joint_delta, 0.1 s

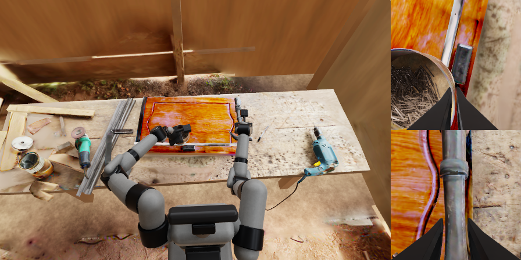R joints -13 -5 15 -91 -24 66 -24, 601 -284 78, 58 -3 -81, -6 -100 -1, 29. L joints -47 39 -54 -93 13 36 -53, 499 80 123, 6 -45 -89, -99 -17 1, 6. Camera -109 20 1234, 52 -2 -85, -5 -100 -1

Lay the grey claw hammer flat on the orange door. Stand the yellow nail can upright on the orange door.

R496480493517497485516471 L494434501550469516493494
